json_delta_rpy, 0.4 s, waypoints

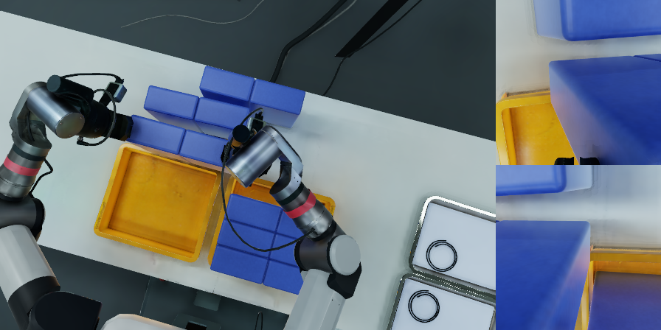R 421 -25 275, 0 15 -99, -3 -99 -15, 0. L 425 295 273, 8 -29 -95, -3 -96 29, 0. Camera 338 -70 1269, 8 3 -100, 26 -97 -1

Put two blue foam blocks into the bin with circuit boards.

{"right": {"position": {"x": -100.1, "y": 53.9, "z": 6.0}, "rotation": {"roll": 1.5, "pitch": -0.3, "yaw": 1.0}}, "left": {"position": {"x": -98.5, "y": 38.9, "z": 3.7}, "rotation": {"roll": -1.3, "pitch": 0.3, "yaw": -0.1}}}
